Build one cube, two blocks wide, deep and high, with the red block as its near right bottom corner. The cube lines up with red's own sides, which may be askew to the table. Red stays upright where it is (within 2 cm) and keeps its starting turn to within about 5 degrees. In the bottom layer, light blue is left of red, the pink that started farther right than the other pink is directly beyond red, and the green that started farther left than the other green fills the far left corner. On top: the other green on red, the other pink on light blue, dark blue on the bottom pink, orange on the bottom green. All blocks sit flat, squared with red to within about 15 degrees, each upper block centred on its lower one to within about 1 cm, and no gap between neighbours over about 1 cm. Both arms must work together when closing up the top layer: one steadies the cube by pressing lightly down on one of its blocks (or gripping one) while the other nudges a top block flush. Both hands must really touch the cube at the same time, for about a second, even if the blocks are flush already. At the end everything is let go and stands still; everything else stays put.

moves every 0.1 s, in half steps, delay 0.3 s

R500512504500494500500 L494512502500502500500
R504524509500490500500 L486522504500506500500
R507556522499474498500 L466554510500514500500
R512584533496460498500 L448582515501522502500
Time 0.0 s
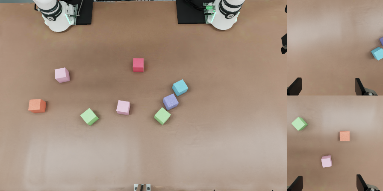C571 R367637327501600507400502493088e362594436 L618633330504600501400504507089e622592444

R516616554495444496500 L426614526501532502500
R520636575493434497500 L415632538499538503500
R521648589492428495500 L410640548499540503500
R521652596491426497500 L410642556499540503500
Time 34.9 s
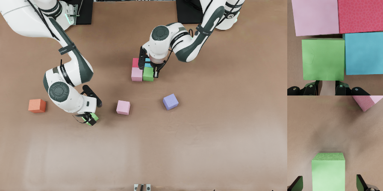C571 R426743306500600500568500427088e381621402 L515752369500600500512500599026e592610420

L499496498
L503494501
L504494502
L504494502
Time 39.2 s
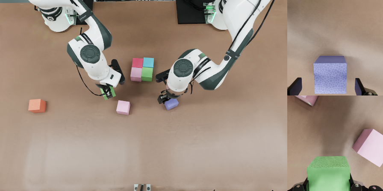C571 R452735339499600499539500408059e388607419 L534743327501600501591499541089e605619405

R573460643502538496490 L502496503
R572460642502538496490 L504496502
R564462630502534496490 L504496502
R557464618503530498490 L504496502
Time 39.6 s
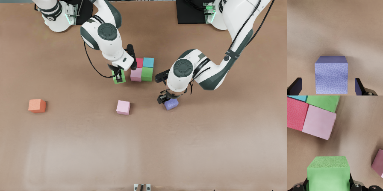C571 R466731360499600499520499402059e390603428 L534743327500600501591499541089e605619405

R536468589503524498490 L504496502
R519472566503518501490 L504496502
R499478539503512501490 L504496502
R488480522503506501490 L504496502
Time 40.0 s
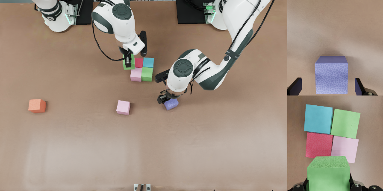C571 R479728378500600499504499400059e392601434 L533743327500600501591499541089e605619405

R483480514 L504496502
R481480512 L505498504
R481480512 L505498504
R481480512 L503500505
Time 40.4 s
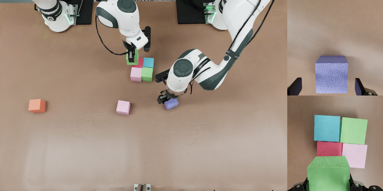C571 R483728383500600499499499400059e393601436 L533743327500600500591499541089e605619405

R483480511 L504502507
R486484511 L504502507
R491490508 L503502505
R497498507 L502500503
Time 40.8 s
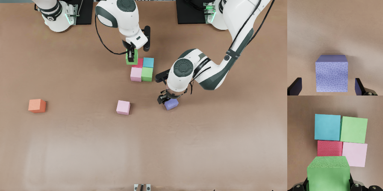C571 R482727384500600498499498400059e392601437 L534742327500600500591500541089e605619405

R501504502
R504506500
R506506498
R508504497
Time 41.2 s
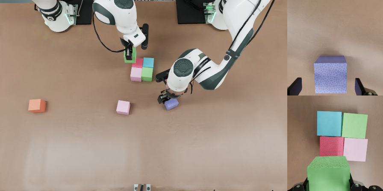C571 R480725385500600499497499400059e390599438 L534743327501600501591499541089e605618405

R508504497
R508504497
R508504497
R508504497
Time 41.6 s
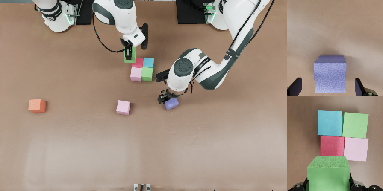C571 R479725385500600499497499400059e390599438 L534742327501600500591499541089e605618405

R508504497
R517506496502502499490
R527508494502504499490
R547516491500508500490 L497506495
R563526488500510500490 L497512488
R556546490501510502490 L496526486
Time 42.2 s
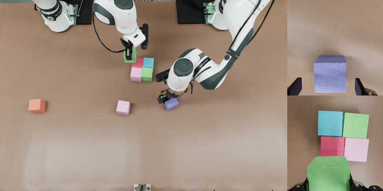C571 R480725385500600500498500400059e391599438 L534743327501600500591499541089e605618405

R541562493499508503490 L493538485
R522562498498506504490 L490550488
R513552499495504503490 L485560491
R509530496494502502490 L484558494
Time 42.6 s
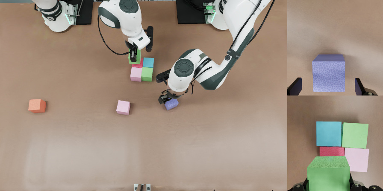C571 R486728384501600502495502400059e395602435 L535743327501600501591499542089e605619405

R507512493491502501490 L483552496
R507500488491502501490 L484538494495504503500
R507498488491502501490 L485526491494504502500
R505498490491502501490 L485518488494504502500
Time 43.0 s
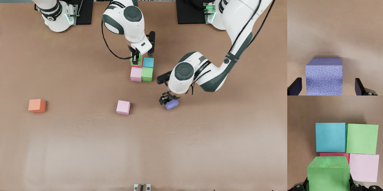C571 R488736386500600504494504400059e398606431 L536748328501600503591498542089e605620403

R503500491491502501490 L487516487494504502500
R503500491491502501490 L486516485494504502460
R500502493494500502490 L489516486496504500460
R498504494497500502530 L490516488496502500460
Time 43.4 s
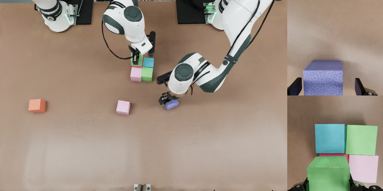C571 R488736385501600504493504400059e399606431 L536750329501600503591498542089e605621403

R497508495498500501530 L492514491497502499460
R498508497498500501530 L492510491497500499460
R499506498500500500522 L495510492498500501460
R500492500500500500510 L495498492500498500460
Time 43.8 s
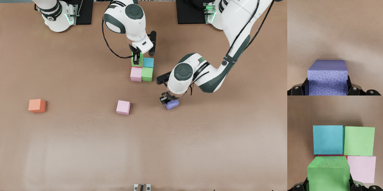C571 R489736385500600501493501400063e399606431 L535751328500600501591499541059e605622403

R500478500 L496488493
R493442497 L493454497
R483408496 L494422502500500500490
R436408482 L472396523502508499490
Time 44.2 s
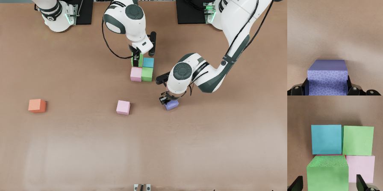C571 R489736384500600500493500400088e399606432 L535751328501600500592499540059e604622403

R390420466503496501500 L456378547503514498490
R349452454504494502500 L438380573505522497490
R324482451507494500500 L427392590505528497490
R315500457507494500500 L421408596505530497490
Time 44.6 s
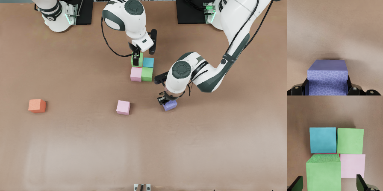C571 R488728381500600498493498400088e396604433 L531746326499600498592501539059e604621404

R322506460508494497500 L419420599505532497490
R330506461507494496500 L421424598505532497490
R336504463506494494500 L421424596505534497490
R339502463505494492500 L422422590505534497490
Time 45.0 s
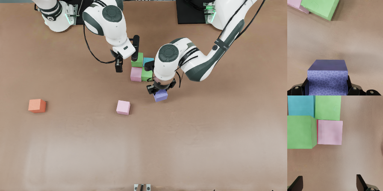C571 R465726368497600498495497400088e387599435 L517733336499600498596501528059e601616409

R340502462505494492500 L423420587505534497490
R342500461505494492500 L427422582505532497490
R344500460503494493500 L432426579504530495490
R347502458503494493500 L452438562504526495490
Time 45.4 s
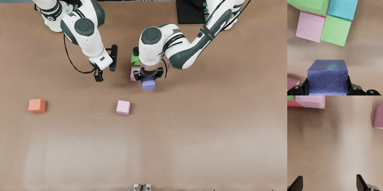C571 R440728358497600498498498400088e380596436 L502727349499600498599502513059e596615412

R350502458503494493500 L468448547504520495490
R353504459503494493500 L491462527504514495490
R353504456503494491500 L504472514505510497490
R355508455503494491500 L513476509505508497490
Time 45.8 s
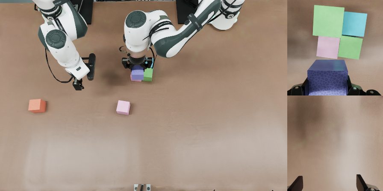C571 R416730347496600499501499400088e374595435 L490719359499600498600501501059e592614415

R357512451503496491500 L513478509505506497490
R358516446502496492500 L513478509505506497490
R363520438502494492500 L513480509505506497490
R366524432502494492500 L510480508505504497490
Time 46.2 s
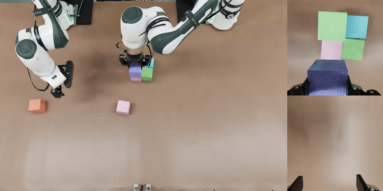C571 R391731339496600499503499400088e369596433 L488718361499600498600501498059e591614416

R366528429502494492500 L506484510
R383544432502496492500 L504488509
R399558439505496492500 L503494508
R441562457502496492500 L503498505
